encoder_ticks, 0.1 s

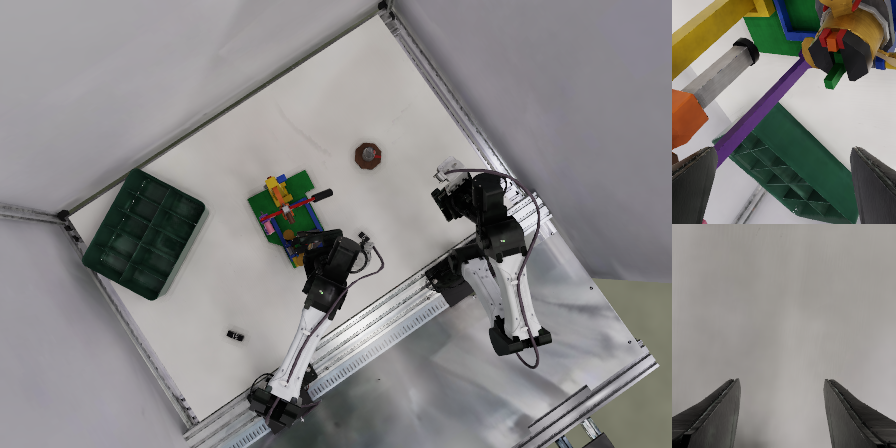R joints -19 46 58 -61 -16 -20, 193 -334 224, 69 6 -73, 12 -99 3, 49. L joints -59 100 93 -61 -21 58, 274 24 212, 49 -13 -86, -79 36 -50, 73. Camera 205 -15 1425, 6 -4 -100, -56 -83 0
1835,2567,2702,1349,1864,1816,49,1379,3183,3103,1353,1811,2710,73

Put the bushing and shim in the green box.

1833,2574,2703,1334,1864,1830,49,1404,3225,3166,1238,1881,2865,74
